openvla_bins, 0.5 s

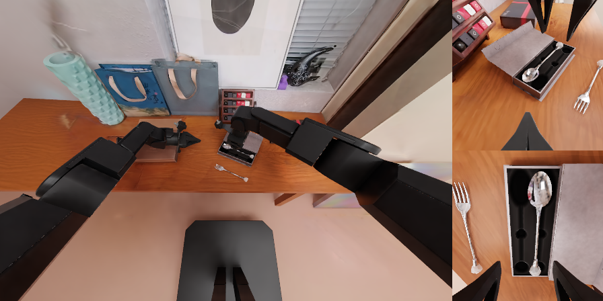R 51 -29 648, -2 51 86, 41 -78 47, 49. L -128 -44 656, 89 4 45, 20 85 -49, 0. Base. Camera 650, 1 -50 -86

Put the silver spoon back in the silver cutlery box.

129 127 128 128 129 128 127 128 128 128 128 128 128 0 128 128 128
